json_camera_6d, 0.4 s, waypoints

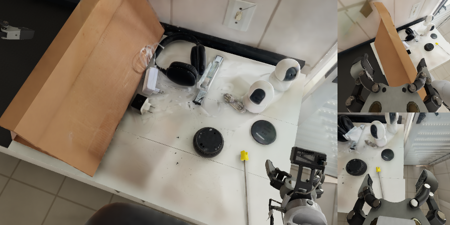R 323 141 750, 21 -50 84, 97 22 -11, 121. L -322 -206 605, 59 -31 74, 71 64 -30, 121. Camera 904, 0 -40 -92
{"right": {"position": [0.323, 0.141, 0.750], "rotation": [0.127, -0.840, -0.527, 0.969, 0.218, -0.113], "gripper": 0.121}, "left": {"position": [-0.322, -0.206, 0.605], "rotation": [0.387, -0.700, -0.600, 0.706, 0.643, -0.295], "gripper": 0.121}}

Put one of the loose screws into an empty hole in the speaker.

{"right": {"position": [0.280, 0.128, 0.767], "rotation": [-0.045, -0.889, -0.455, 0.998, -0.015, -0.068], "gripper": 0.067}, "left": {"position": [-0.322, -0.206, 0.605], "rotation": [0.387, -0.700, -0.600, 0.706, 0.643, -0.295], "gripper": 0.121}}
